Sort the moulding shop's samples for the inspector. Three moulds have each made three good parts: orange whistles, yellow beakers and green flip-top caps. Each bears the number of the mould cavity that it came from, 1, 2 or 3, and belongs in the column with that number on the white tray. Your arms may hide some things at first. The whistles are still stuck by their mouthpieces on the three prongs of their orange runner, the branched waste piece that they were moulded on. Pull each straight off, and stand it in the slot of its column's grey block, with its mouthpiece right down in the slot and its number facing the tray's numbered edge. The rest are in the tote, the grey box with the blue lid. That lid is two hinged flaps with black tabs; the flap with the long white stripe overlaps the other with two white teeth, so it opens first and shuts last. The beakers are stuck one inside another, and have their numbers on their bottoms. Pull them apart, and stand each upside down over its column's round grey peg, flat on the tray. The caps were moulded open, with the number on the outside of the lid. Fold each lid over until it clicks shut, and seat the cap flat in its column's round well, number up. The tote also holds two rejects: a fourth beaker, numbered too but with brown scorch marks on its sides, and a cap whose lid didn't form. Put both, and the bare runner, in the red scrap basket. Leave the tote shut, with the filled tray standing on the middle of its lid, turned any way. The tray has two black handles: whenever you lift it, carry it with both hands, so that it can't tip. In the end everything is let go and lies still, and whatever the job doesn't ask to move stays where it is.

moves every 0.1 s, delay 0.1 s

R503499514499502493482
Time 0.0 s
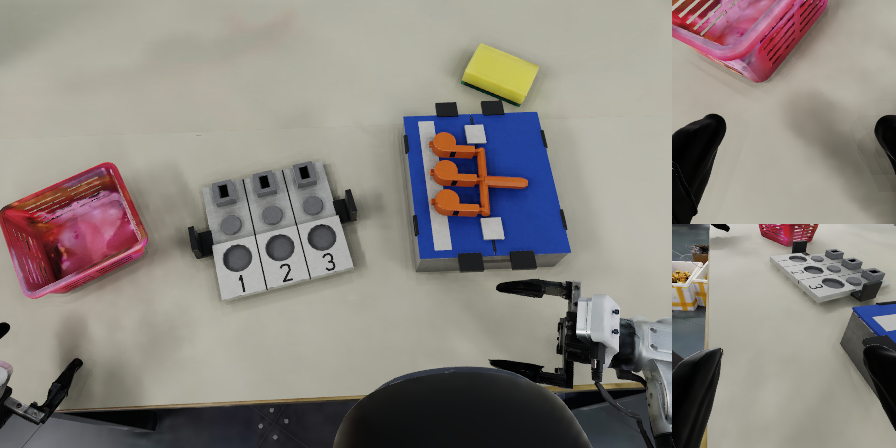C566 R547650286404521520520499598082e586636233 L412657285526548584588523460081e442627223

R506498528497504485482
R508498536496505480472
R508499537496506479480
R509500537495506479476e510476531
R510500537495507479484e507474533
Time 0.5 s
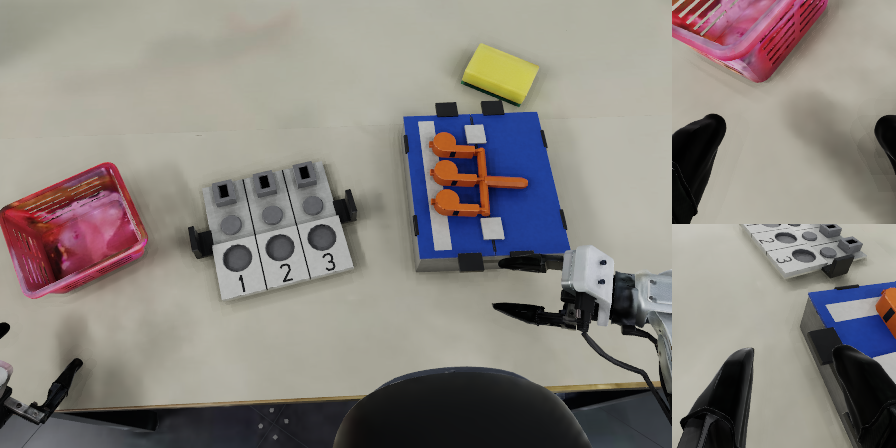C566 R549648301415546524525495597039e588629245 L412657285526548584588523460081e442627223

R511501536494507479492
R511502536495507480500
R513502537495508479500
R515502537495508478500
R512503524496506485500
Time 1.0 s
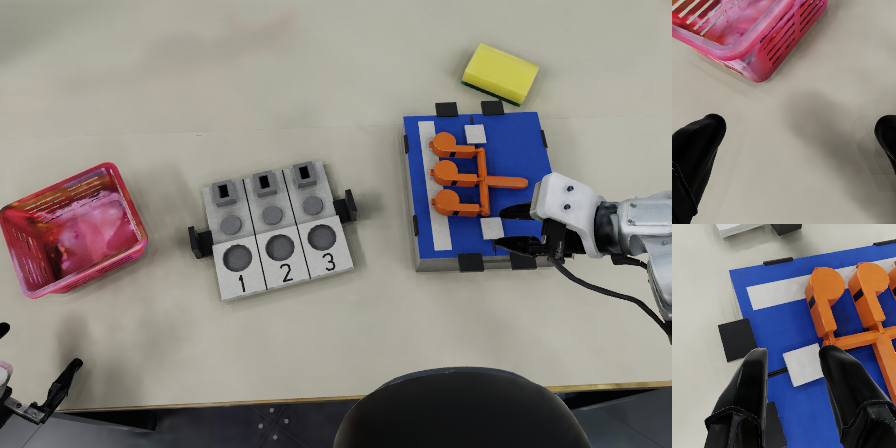C566 R551646316433568528530490595031e588621259 L412658285526548584588523460081e442627223

R511503521496505486500
R509501521497504487500
R509497525498504486500
R509500515498504491500
R508500512498504492500
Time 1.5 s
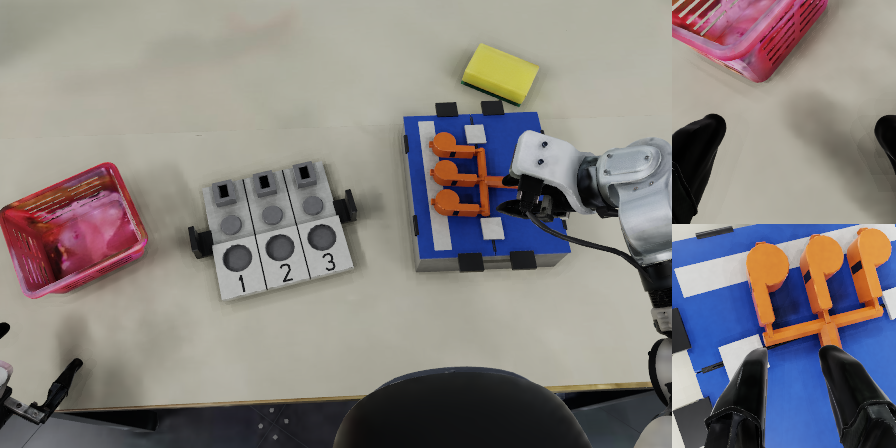C566 R553647326450582528533488594031e581615269 L412658285526548584588523460081e442627223

R505497512499503493500
R504495514500502493500
R505496512500502493500e492486510
R504496511501501494500e493486509
R502495511500501495500
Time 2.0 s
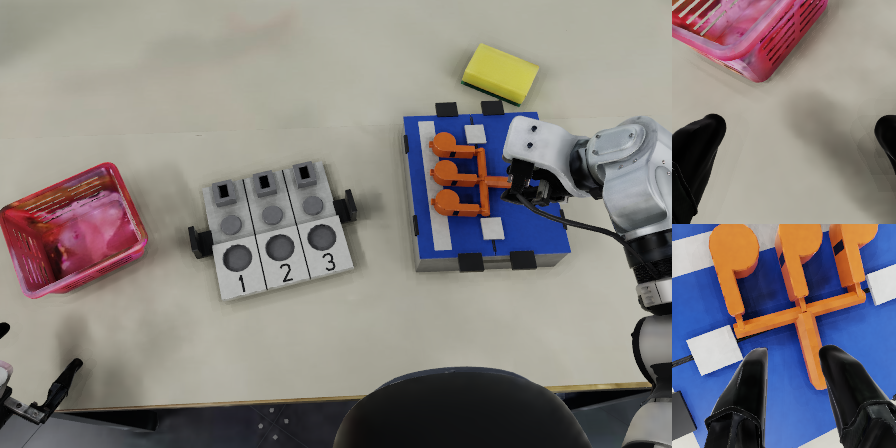C566 R555647330460587528534486593031e577612273 L412658285526548584588523460081e442627223

R502495511500501496500
R501495510501501496500
R503495507501501497500
R502495505
R500493504
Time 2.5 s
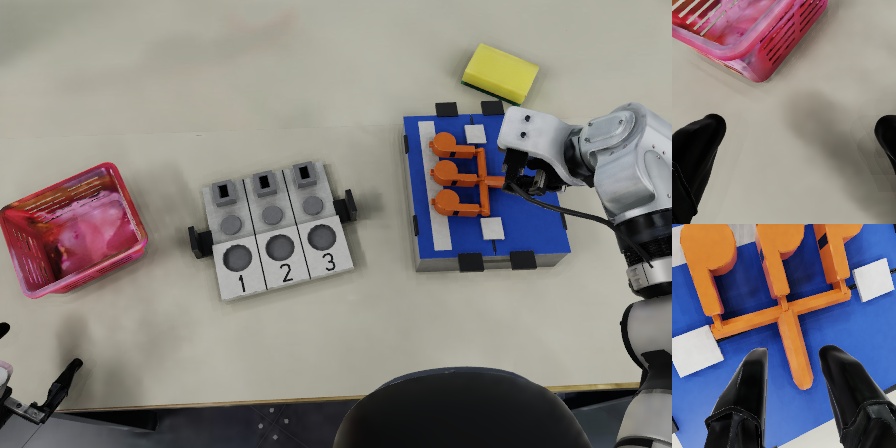C566 R556648333464589528536486592031e574609276 L412658285526548584588523460081e442627223

R499493503
R499493503
R499493504
R500495503
R500497502
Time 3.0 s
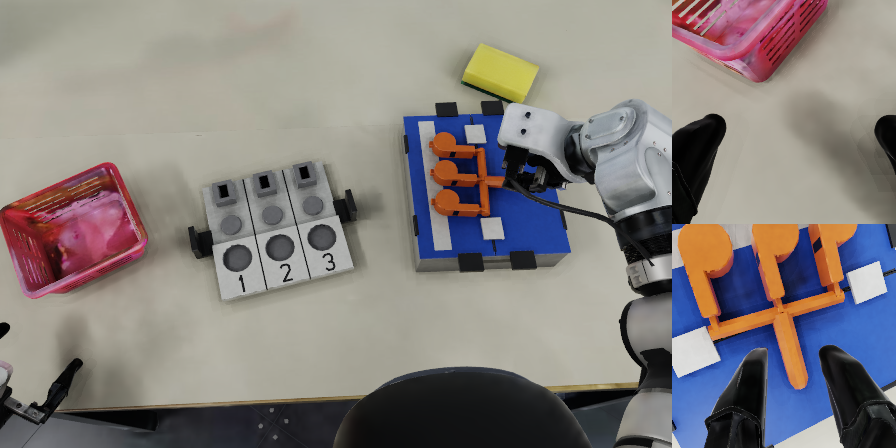C566 R556646334465589529536484592031e574608276 L412658285526548584588523460081e442627223

hold
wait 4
R498507501500501500500
R496515503499502501500
R497519503
R500520503
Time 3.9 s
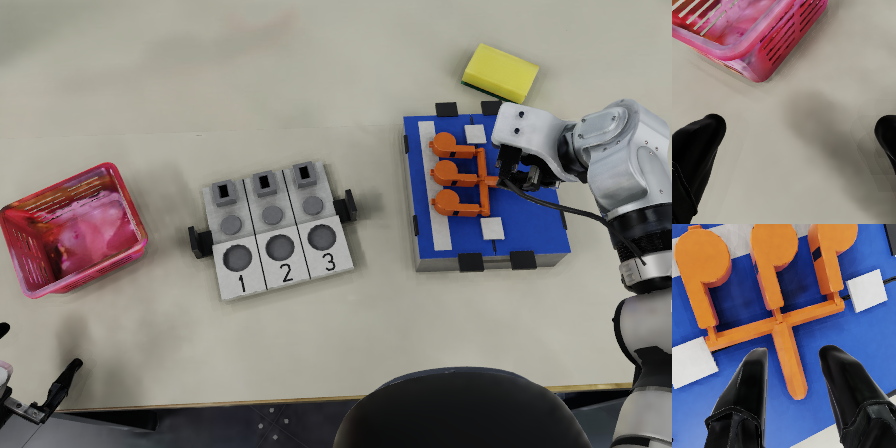C566 R554648335464589528536485592031e573609277 L412658285526548584588523460081e442627223

R502516502
R501514502
R502510501
R502506500
R503503499
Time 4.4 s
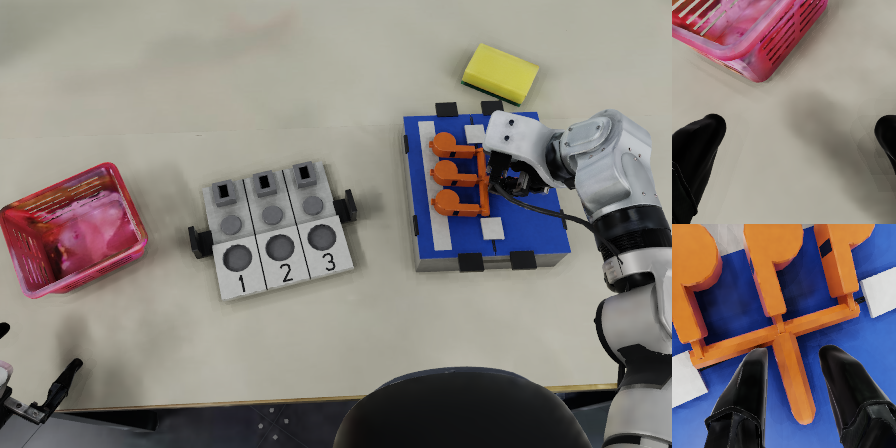C566 R554653336464589528537486592031e570611278 L412658285526548584588523460081e442627223

R502502499
R501502499500501500469 L513493504500504496489
R502503499500501500469 L526487508500508492489
R502502499500501500483 L533482511500509490494
R502502499500501500485 L535480513501510489487
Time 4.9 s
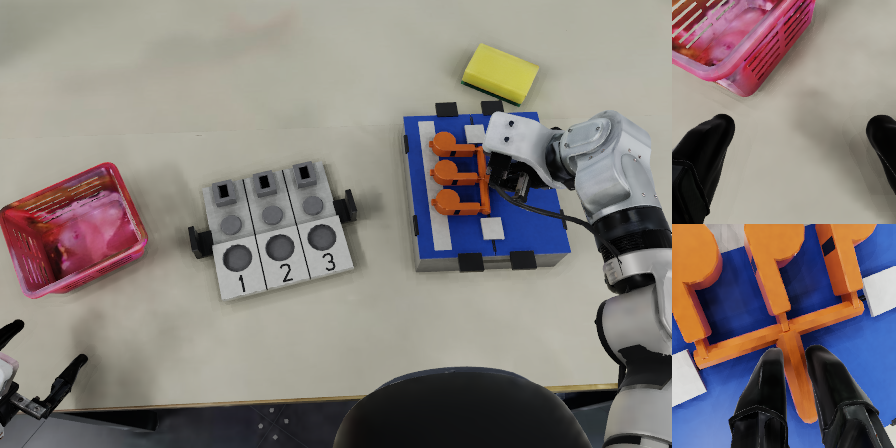C566 R554654336465589529536485592016e570611278 L417655287533547582587519455072e442627222

R501502499499501500485 L537480513500510488487
R501502499499501500485 L534481512500510489493
R501502499 L535481512500510489487
L535480512500510489488
L534480512501510490493
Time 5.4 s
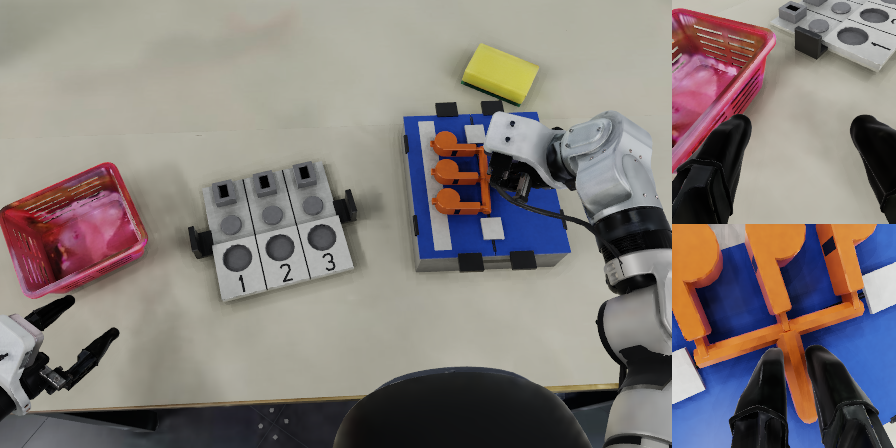C566 R554654336465589529537485592016e571611278 L431648293551539577582505443051e442626221

R500493499 L535479511501511490491
R499485499 L536479511500511489491
R499480499500499501490 L534480511500510489495
R492477498501497504490 L534481511500510489500
R486476495501495508490 L535480511500510489500
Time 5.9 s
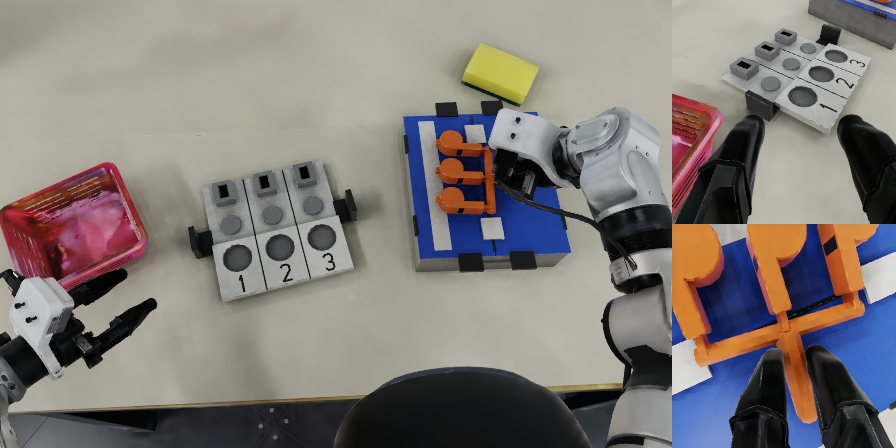C566 R555651335466590527538487591016e572610277 L446641299567529568572494431039e441626225

R483477494501495510490 L534481510500510490500
R479479490501494513490 L534481510500510489500
R477481487500493515490 L535480511500510489500
R476481486500493515490 L533481511500510490500
R475480486500493516490e510496493 L534482510499510489500
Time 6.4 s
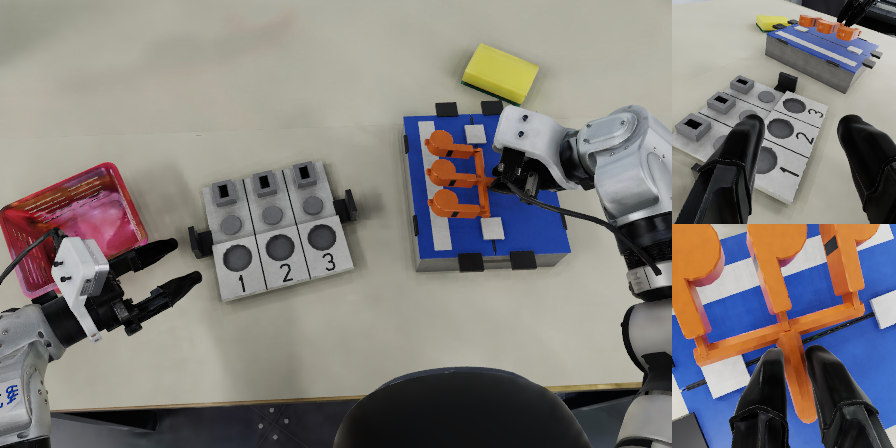C566 R550645330452585522534495594016e575610275 L461633304581517556559484421039e441626232

R475480485500493516490e510496493 L535481510499510489500
R475482485500493516490 L534482509499510489500
R473483485500492516490 L534481509500510489500
R476480485500493517490 L535481510500511489500
R478478487501493516490 L532482511499510490500
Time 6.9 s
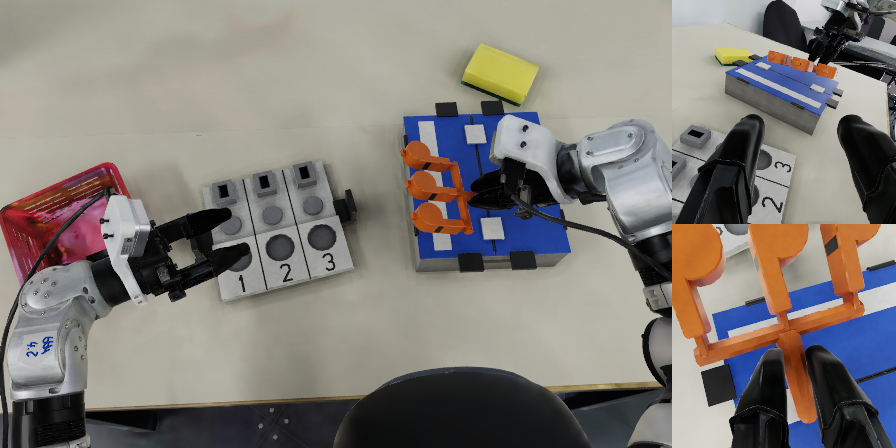C566 R541641322434574514527506596016e579611272 L477625310590503543543476413039e444628242

R477478486501493517490 L532483511499510490500
R476478484501493517490 L534482510499510490500
R478478485501493516490 L532483509500509491500
R476475484501493518490 L533485509500507493500
R474474482500492520490e504503495 L535487510500505495500
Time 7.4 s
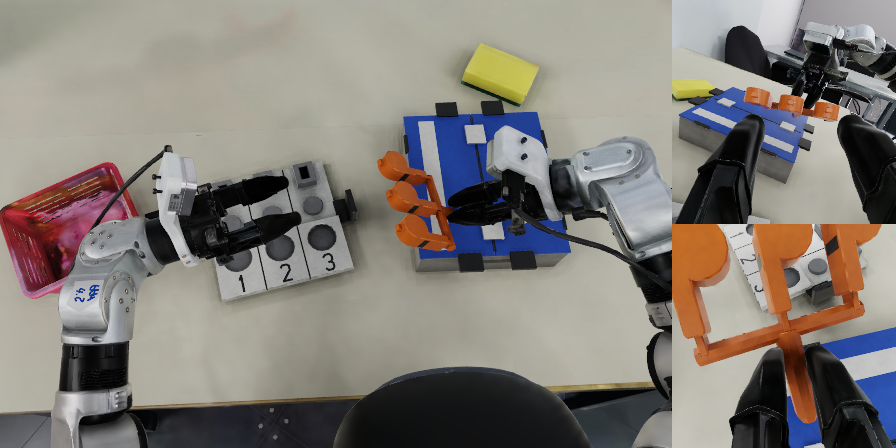C566 R533636315419558505517514598016e581614270 L491618315595489530526471408039e449629253

R479479486500494516490e504501496 L526490507500503497500
R480479486501494515490 L513494503
R481482485501494515490 L505495501
R480480485501494516490 L504494500
R486481491502495512490 L504493500
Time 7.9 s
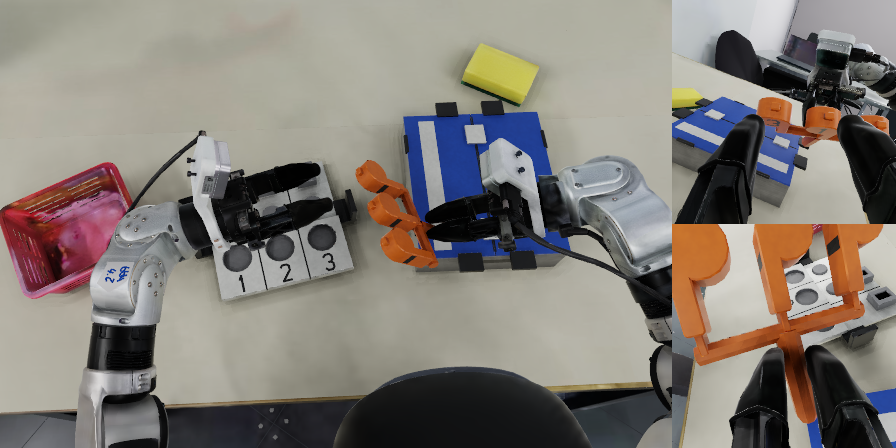C566 R526631308409541496506522597016e582616268 L498617318595487528523469408039e453630257

R488482493502496510490 L504493500
R490484493502497509490 L504493500
R489484492502497510490 L503495500
R491485494502497509490 L502497500
R491485495503497508490
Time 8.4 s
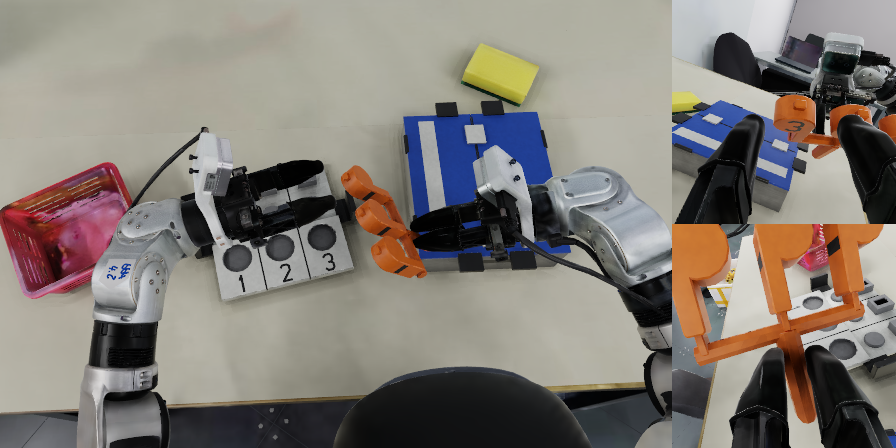C566 R522629304405531492500524597016e582618267 L499616318595486527522470407039e453630258

R492485495503497508490
R492486494502497508490
R493486495502498508490
R495488497503498506490
R497489499503499505490
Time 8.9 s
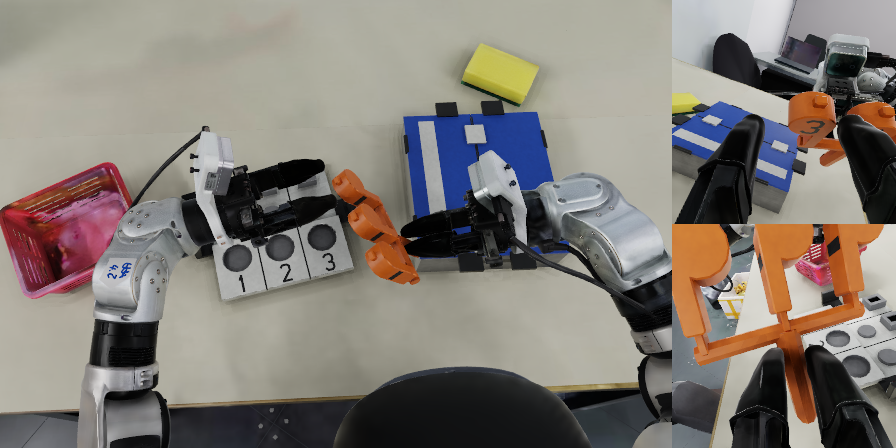C566 R519627302404524489496525597016e582620267 L499616318595486527522470407039e453629258

R498489500503499504490
R499490500503499503490
R499490500503499503490
R499491500502499503490
R499494499
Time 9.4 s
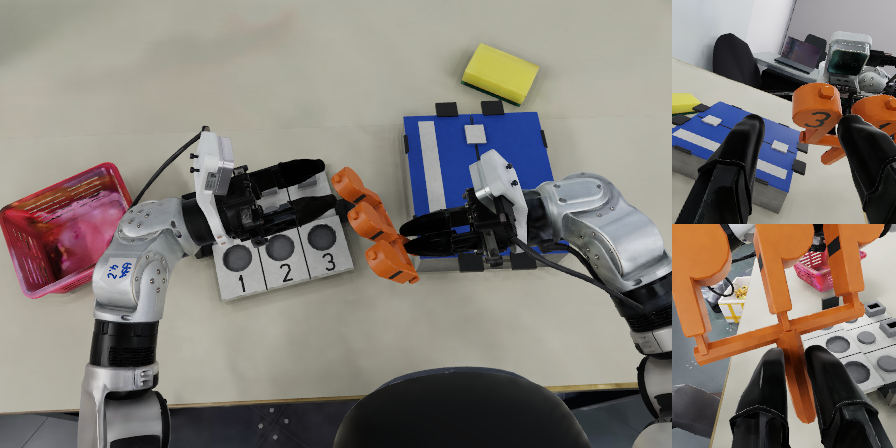C566 R519626302403522489495524597016e582620267 L499616318595486527522470407039e453629258

R499496500
R499498500
hold
hold
hold
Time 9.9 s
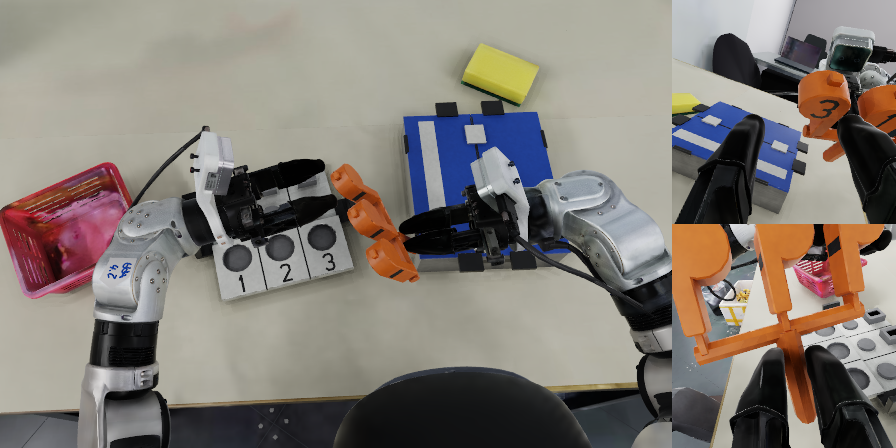C566 R519624302403521489494523597016e581620267 L499616318595486527522470407039e453630257

L501499498504498501500
L504497496508495503500
L504496494511493504500
L504494495512493505500
L504494495512493505500
L504495496511493504500
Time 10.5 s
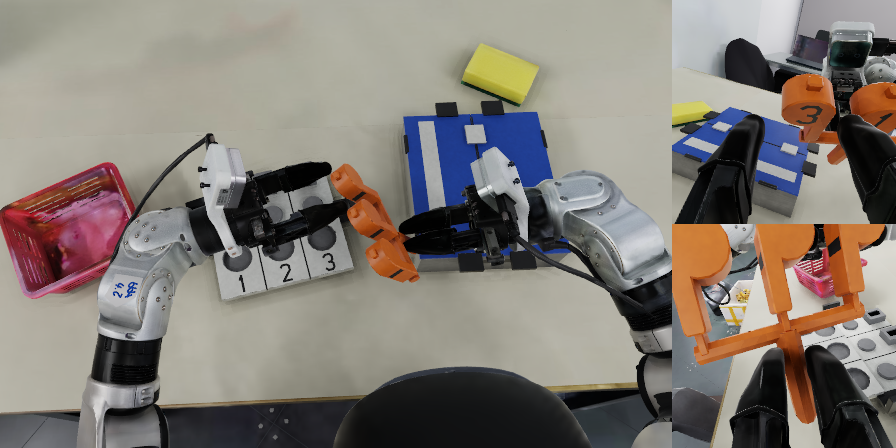C566 R519624302403521489493523597016e581620267 L501614316594488531529482406039e453631255

L505496499508494503500
L506497502505496502500
L507499504502498501500
L507500503
L507501503
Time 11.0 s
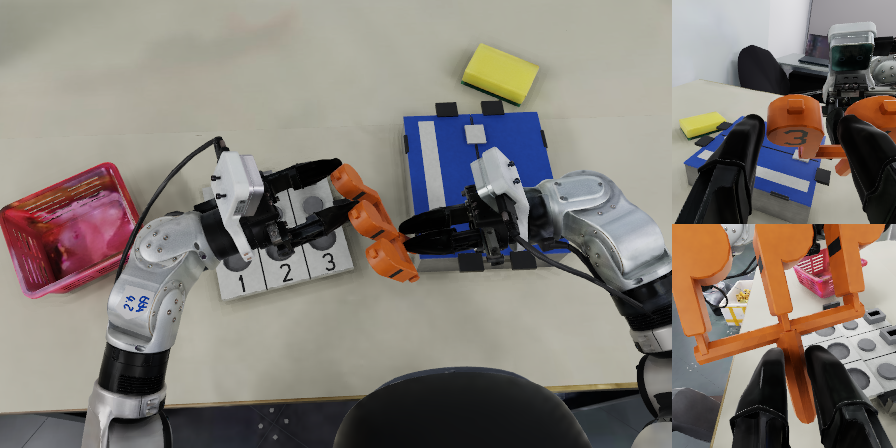C566 R519624302403521489493523597016e581620267 L504612315593488535534491406039e454633254

L506502504
L507502503
L504503502
L502503501
L501503501500500501462
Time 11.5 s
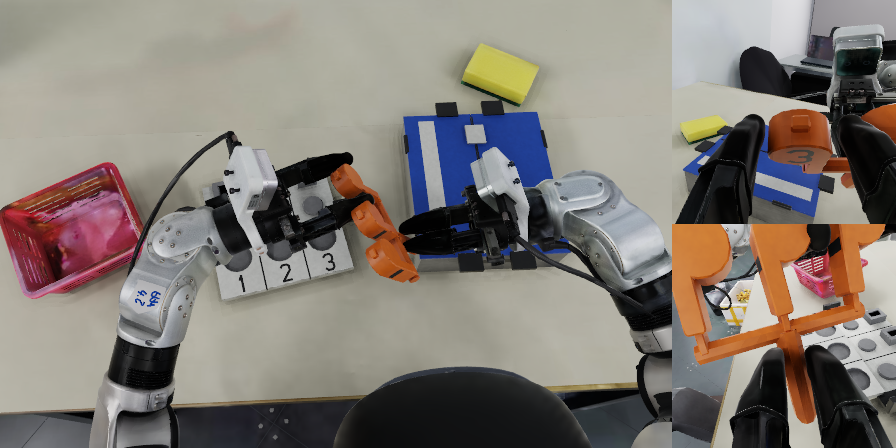C566 R519624302403521488493523597016e581620267 L507611317593488536535492407039e455633256

L500503501500500501462
L500502501500500501471
L500502500500500500472
L500502500499500500472
hold
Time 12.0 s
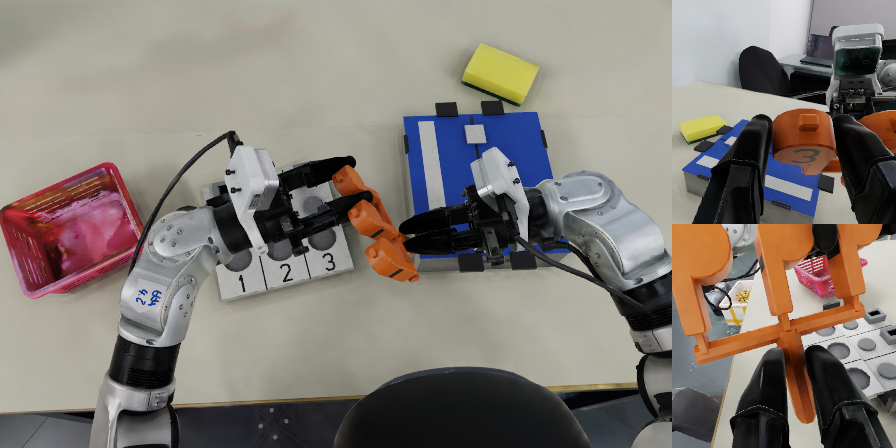C566 R519624302403521489493523597016e581620267 L507611317593488535535492407030e455633256

L499502500
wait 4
R500500500501500500514
R500500500501500500511
R500500500501500500508
L500498501
L500498501
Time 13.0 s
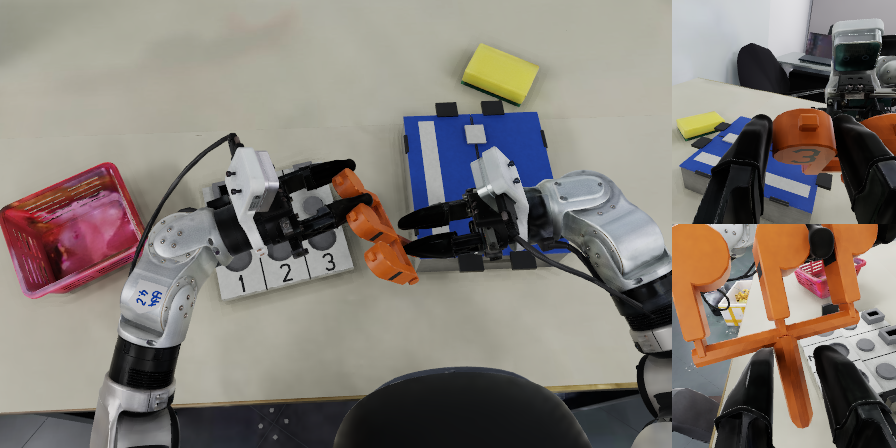C566 R518624302403521489494522597025e581620267 L507612317593489535534490406030e455633256

L500498501
R500502500503497500500
R499503500506494501500
R499505500507492501500
R499507500508492501500
R500508501508492501500
R500508501508492500500
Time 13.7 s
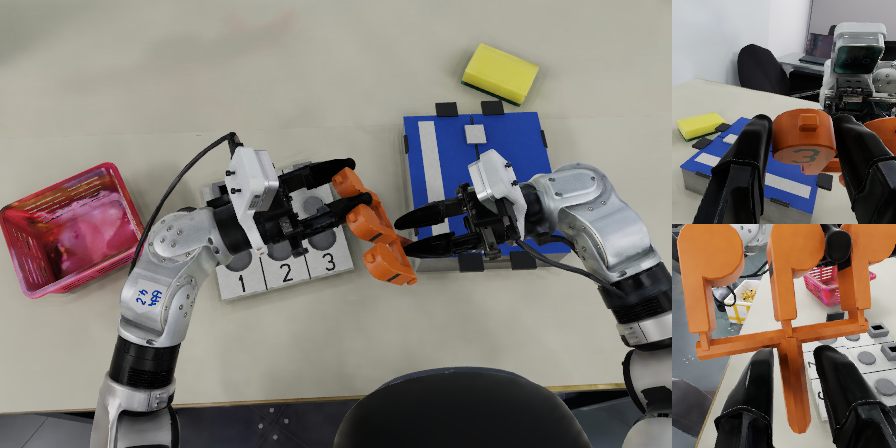C566 R518625302403518481484512598025e579621269 L507612317593488535534491406030e455633256

R500506501505495499500
R501506501502498498500
R501505500
R500504500
R500504500499500498474
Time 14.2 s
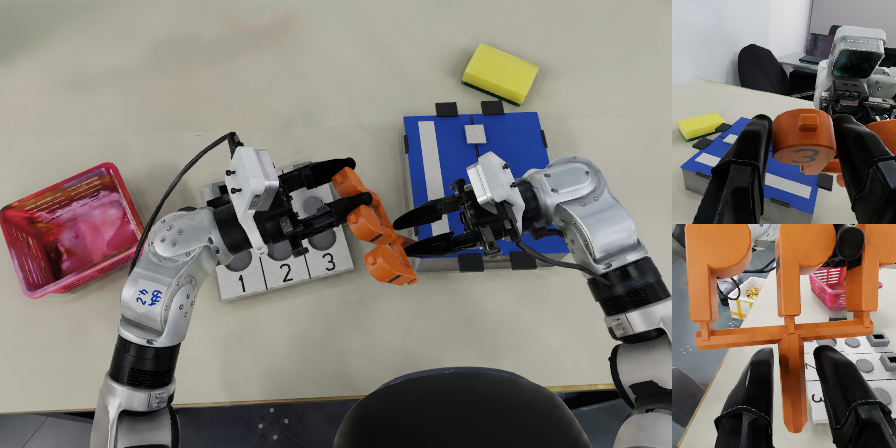C566 R518625302404518477478506597025e577622270 L507612317593488535534491407030e455633256

R500504500499500498474
R500503500499500499486
R500502500499500499487
R500502500499500499487
hold
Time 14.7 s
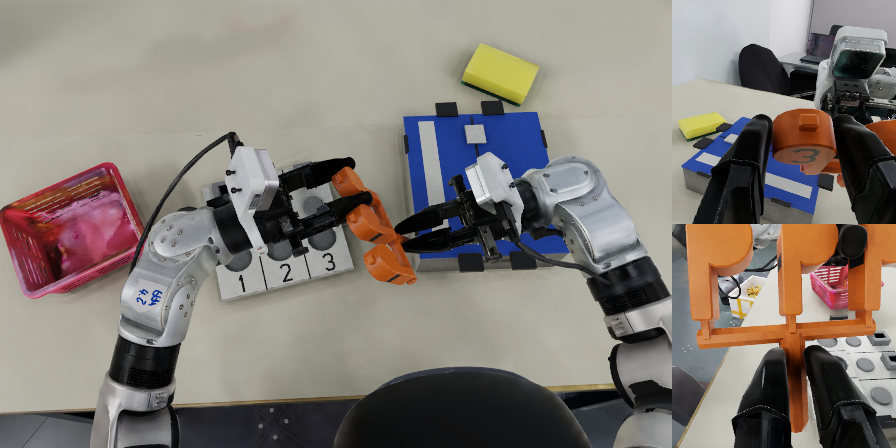C566 R518626302405519477478506597014e576622270 L507612317593489536535491407030e455633256

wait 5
L497495499
L494490498
L491485497
L489481498
R502501502 L485477498502499498490
R504503503 L482473498503498498490
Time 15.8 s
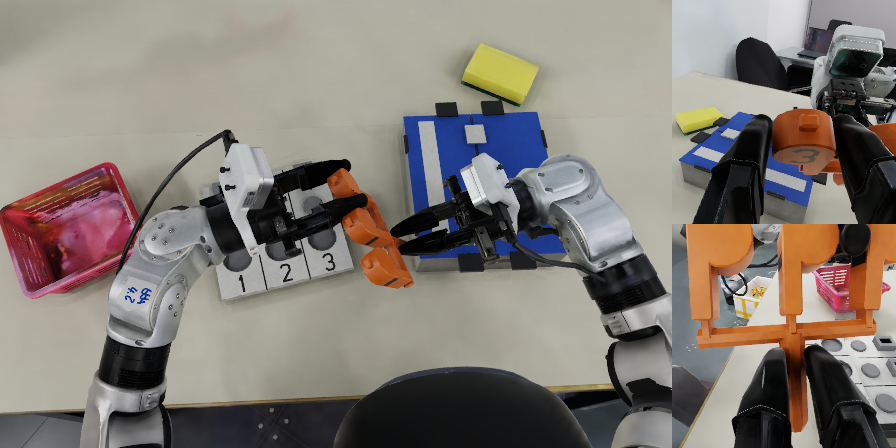C566 R517625301405518474474505597014e576621271 L505611316593492535534488407030e453631256

R505505503498503499490 L478471498504497498490
R508508504497504498490 L475470500504495498490
R510510504496504497490 L477479507503489499490
R511512504495504496490 L480489515501482501490
L492517517492481505490
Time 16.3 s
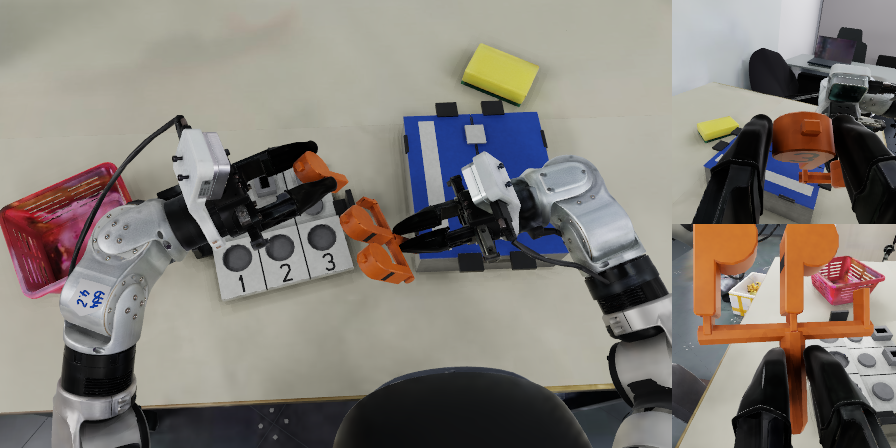C566 R518627302405520477478508597014e576621270 L498603316590490542541491409030e449628255

R499495500502499502490 L493525518490480506490
R499495500 L493525519490479506490
R499496500 L493527519490479506490
R499496500 L493528519490479506490
R499497501 L493529518489479507490
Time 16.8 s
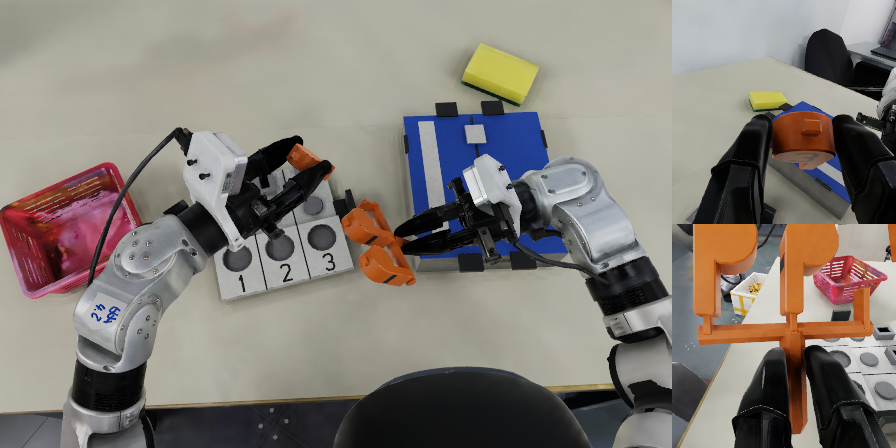C566 R518627302405520476477508597014e576622270 L494612324571504570570484430030e451631254

R499498500 L494530518489480507490
L494530517489480507490
L494530517490480507490
L493529517490479508490
L493529518490479508490
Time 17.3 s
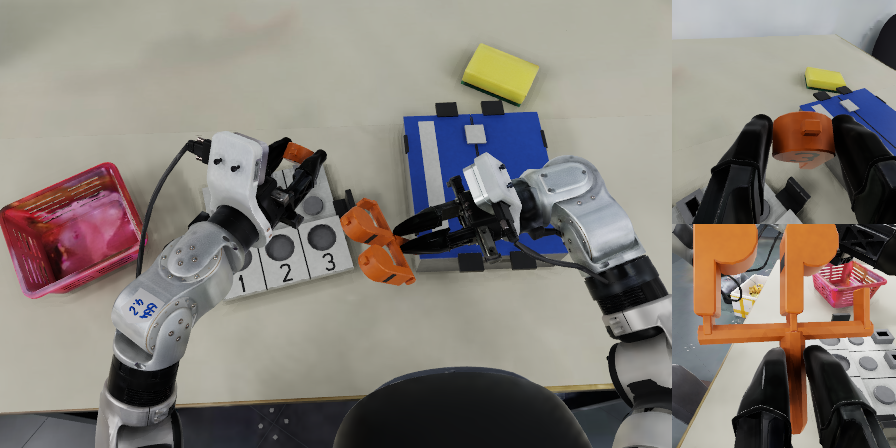C566 R518626302405519476477507597014e576622270 L491622331546519587588481457030e458634257

L492530518489479509490
L491532518489479509490
L491531517489479509490
L491531517490479509490
L491530517490479509490
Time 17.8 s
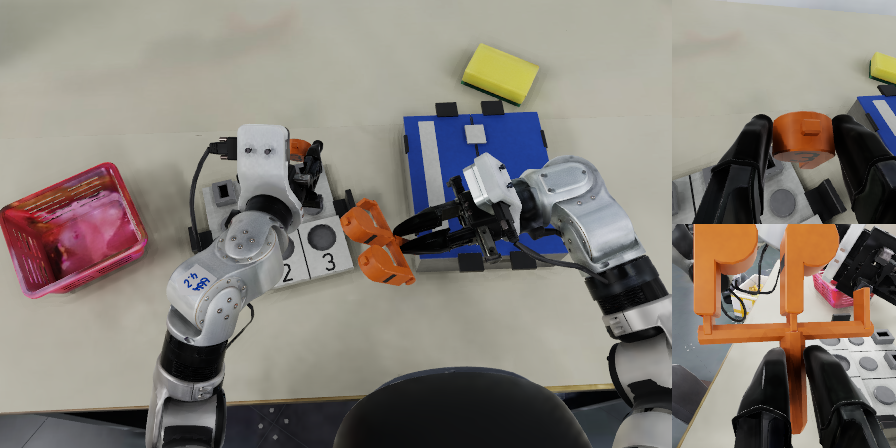C566 R518626302405519476477507597014e576622270 L488631337519533592598484486030e466636261

L491529516490479509490
L491528516490479509490
L492527514491481508490
L493525512493484508490
L494520509495488507490
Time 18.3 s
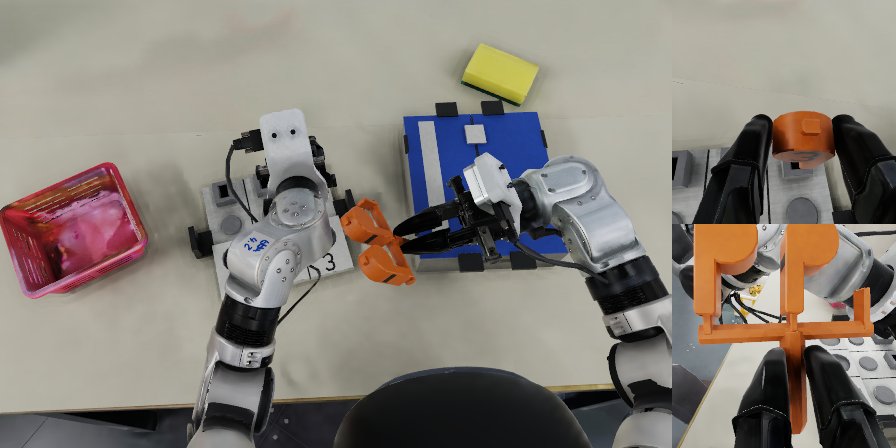C566 R518626302405519476477507597014e576622270 L485642344488547587598492518030e477634266

L497516505497493506490
L499513502498497504490
L501510501499499504490
L502509500500500503490
L502508500500501503490
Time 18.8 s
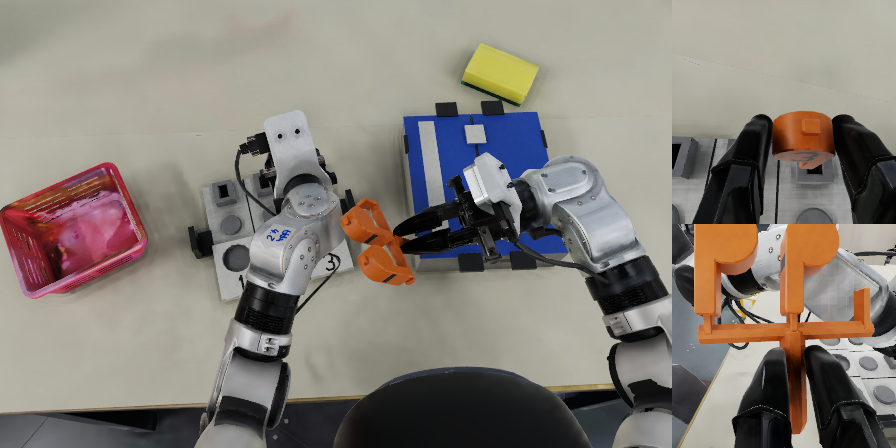C566 R518626302405519476477507597014e576622270 L483649345477551583596496528030e480633268

L503508500500501503490
L503509500499501503490
L502507499499501503490
L503504499499501503490
L503502499500501503490
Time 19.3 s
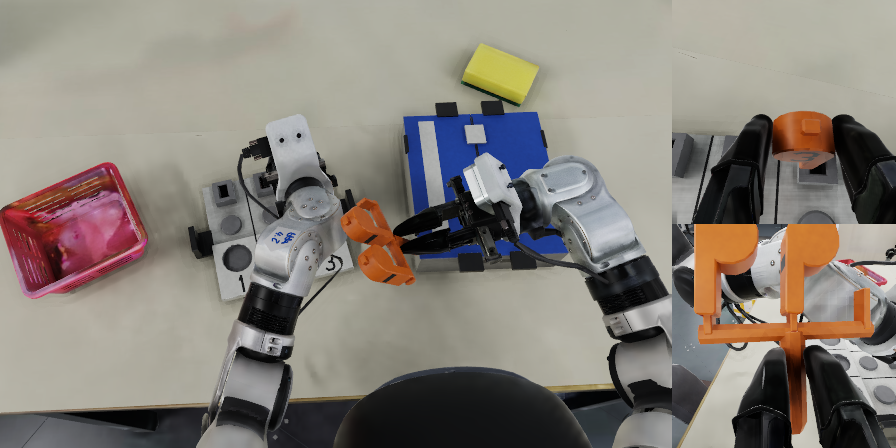C566 R518626302405519476477507597014e576622270 L483651345476551583596496529030e481634267

L503502499500502503490
L503500499501502503490
L503501499500502503490
hold
hold
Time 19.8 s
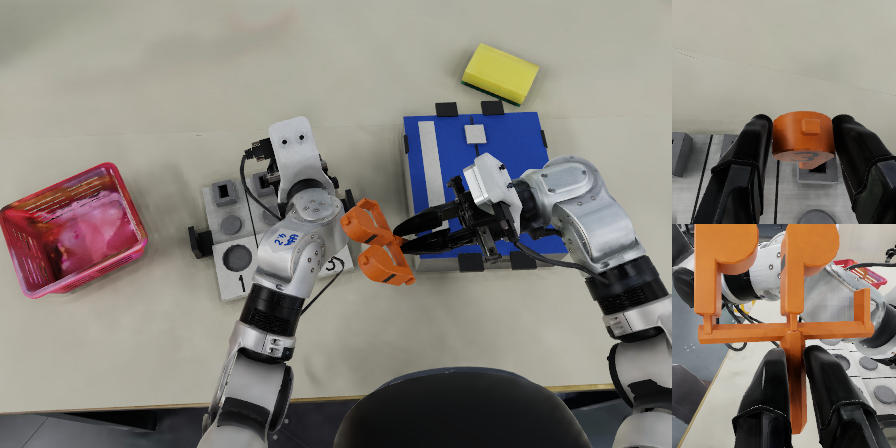C566 R518626302405519476477507597014e576622270 L484651345476550583596498529030e481634267

hold
hold
hold
hold
L501500500500501496490
L502501500499501493490
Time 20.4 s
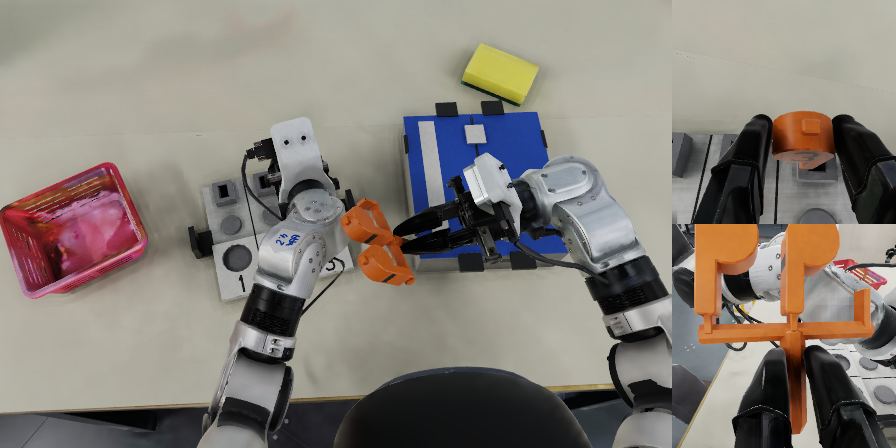C566 R518626302405519476477507597014e576622270 L484651345477550583596499528030e481634267

L502501500498501490490
L501502500498501489490
L501501500499501492490
L500501501499500495490
L498504501
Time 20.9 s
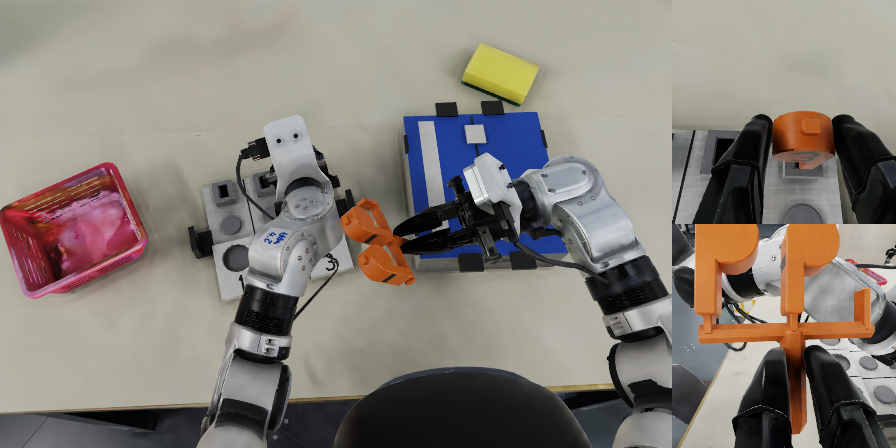C566 R518626302405519476477507597014e576622270 L485652346484553583596489526030e481634267

L498506501
L499505501
L498506501
L498508501
L499509501
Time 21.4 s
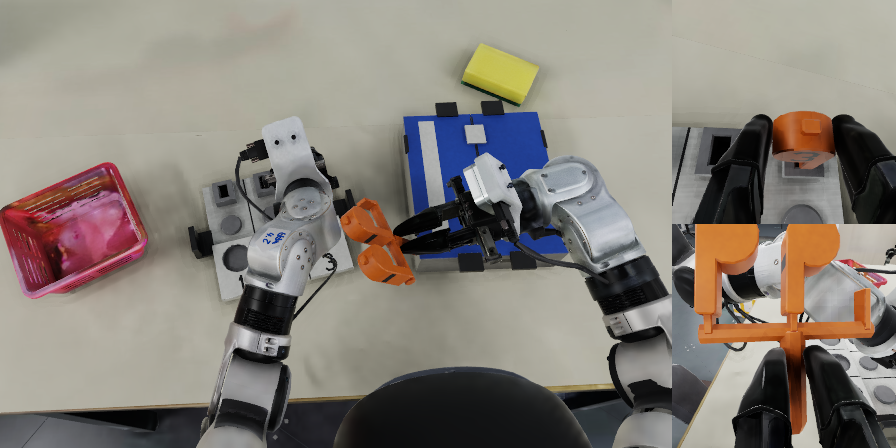C566 R518626302405519476477507597014e576622270 L485654346485554583596487526030e481634267

L499510500
L499512499
L499508500
L500505500
L499503499
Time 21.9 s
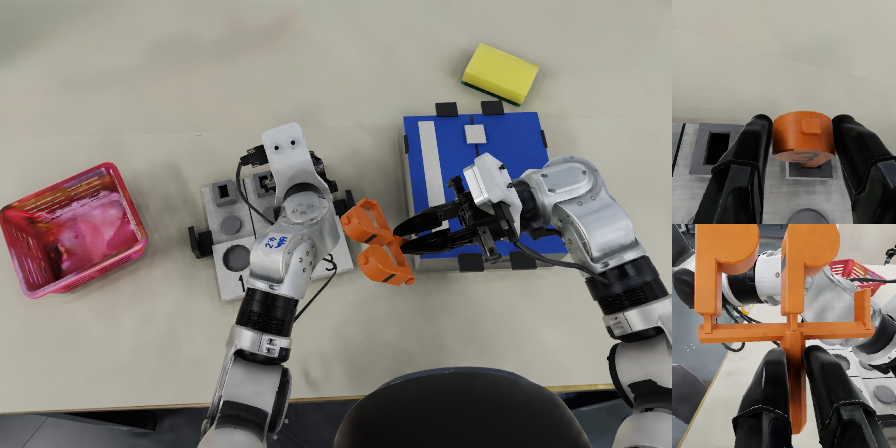C566 R518626302405519476477507597014e576622270 L485657346485554583596487526030e481635267

L499502499
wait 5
L500501500500500500517
L500501500500500500517
L500501500500500500514
hold
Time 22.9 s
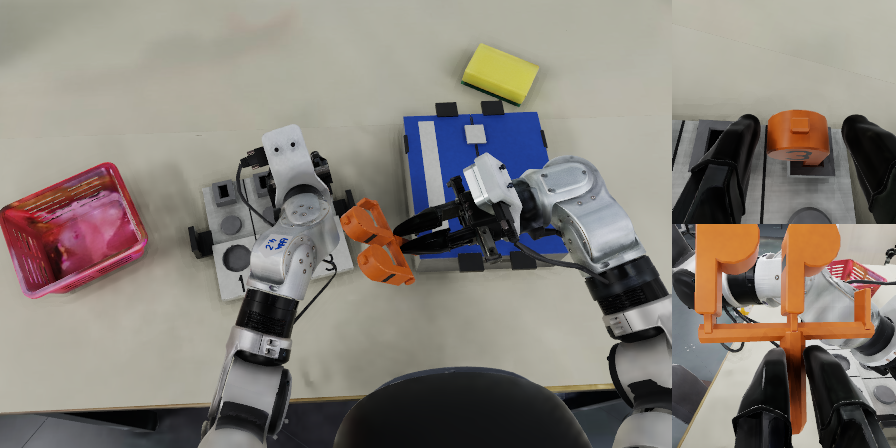C566 R518626302405519476477507597014e576622270 L485657346485554583596487526045e481635266

hold
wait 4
L501490492
L503480484
L506474478502505499500
L505474478504508497500
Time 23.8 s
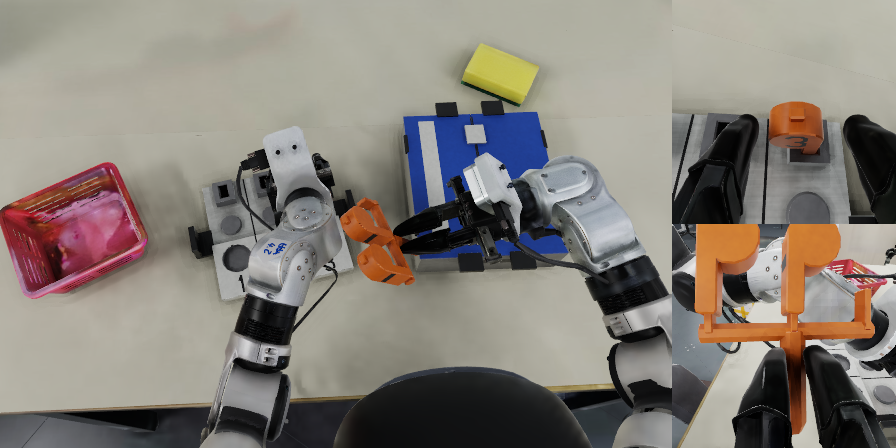C566 R518626302405519476477507597014e576622270 L485654343485553583596488526046e480636265

L505476478507513496500
L505477478509517495500
L506478478510520495500
L508478478511521494500
L508479478511521494494
